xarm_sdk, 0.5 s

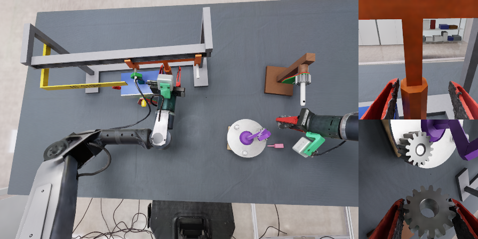R 371 -306 174, 20 50 -84, 34 77 54, 42. L 548 52 196, 99 -13 -6, -13 -99 -3, 51. Camera 304 -8 717, 15 7 -99, -2 -100 -7
right.set_servo_cartesian([370.9, -305.9, 174.0, 147.3, -1.0, 156.7])
right.set_gripper_position(363)
left.set_servo_cartesian([548.1, 51.7, 195.7, -154.1, -86.1, -33.4])
left.set_gripper_position(437)

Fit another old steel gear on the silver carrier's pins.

right.set_servo_cartesian([398.6, -254.7, 185.0, 159.6, -33.6, 141.8])
right.set_gripper_position(222)
left.set_servo_cartesian([548.1, 51.6, 195.8, -154.2, -86.1, -33.3])
left.set_gripper_position(438)
